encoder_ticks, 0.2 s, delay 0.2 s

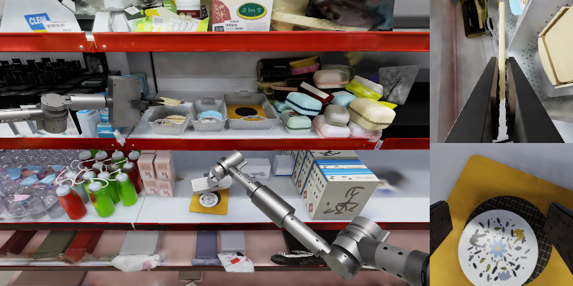R joints 156 -114 -93 -39 -1 61 25, 711 35 45, 54 14 -83, 27 -96 1, 77. L joints 26 38 -25 -90 22 -4 -22, 757 198 438, 65 -71 -26, -17 19 -97, 3. Torso joints 255. Base. Camera 77 1 715, 83 0 -55, 0 -100 0
3820,747,995,1610,2032,2741,2328,77,2344,2475,1762,1029,2294,2005,1792,3,255,0,0,2048

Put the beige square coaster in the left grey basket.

3820,746,995,1610,2032,2741,2328,78,2266,2452,1865,1025,2286,1999,1752,0,255,0,0,2048
